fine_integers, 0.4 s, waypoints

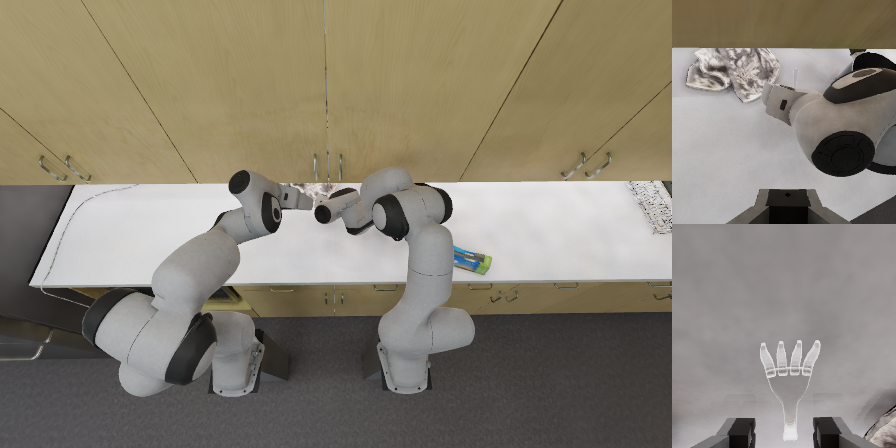R 597 -91 31, 62 -29 -73, 44 90 2, 32. L 413 91 312, 29 -37 -88, -27 -92 29, 0. Camera -160 -46 1230, 48 -1 -88, -1 -100 1
59651,-9126,3118,5571,23328,-1898,3186,41280,9116,31174,27377,-3167,4796,0

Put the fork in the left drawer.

61105,-9330,1802,5323,23343,-1913,3180,39110,7849,25295,28868,-4339,1557,0
